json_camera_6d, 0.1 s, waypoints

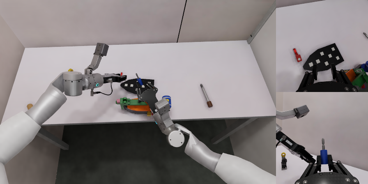R 11 -38 772, -51 -84 18, 86 -50 9, 15. L -76 -71 858, 57 -16 80, 81 23 -54, 32. Camera 867, -1 -47 -88
{"right": {"position": [0.011, -0.038, 0.772], "rotation": [-0.017, -0.197, -0.980, 0.862, -0.499, 0.086], "gripper": 0.015}, "left": {"position": [-0.076, -0.071, 0.858], "rotation": [0.095, -0.961, -0.261, 0.814, 0.226, -0.535], "gripper": 0.032}}

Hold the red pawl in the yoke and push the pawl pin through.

{"right": {"position": [0.011, -0.038, 0.772], "rotation": [-0.016, -0.203, -0.979, 0.863, -0.497, 0.089], "gripper": 0.000}, "left": {"position": [-0.090, -0.067, 0.929], "rotation": [0.070, -0.976, -0.206, 0.977, 0.109, -0.184], "gripper": 0.032}}
